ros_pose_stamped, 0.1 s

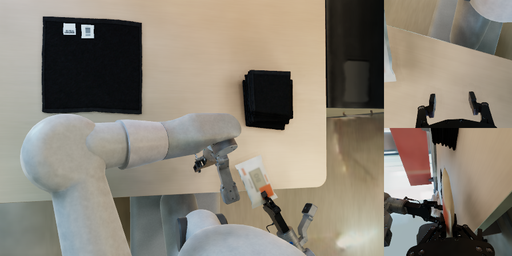R 99 -225 176, 88 45 -15, -13 -7 -99, 8. L 205 -29 177, -39 -13 -91, -32 95 0, 55. Camera 308 190 1017, 2 -20 -98, -1 -98 20
right_pose: {position: {x: 0.0987, y: -0.2253, z: 0.1757}, orientation: {x: -0.648, y: 0.393, z: -0.341, w: 0.557}}
right_gripper: {position: 0.0081}
left_pose: {position: {x: 0.2053, y: -0.0293, z: 0.1772}, orientation: {x: 0.158, y: -0.965, z: 0.032, w: 0.205}}
left_gripper: {position: 0.0550}

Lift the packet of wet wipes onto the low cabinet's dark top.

right_pose: {position: {x: 0.1008, y: -0.2254, z: 0.1777}, orientation: {x: -0.645, y: 0.393, z: -0.342, w: 0.559}}
right_gripper: {position: 0.0000}
left_pose: {position: {x: 0.2052, y: -0.0293, z: 0.1772}, orientation: {x: 0.158, y: -0.965, z: 0.032, w: 0.205}}
left_gripper: {position: 0.0535}
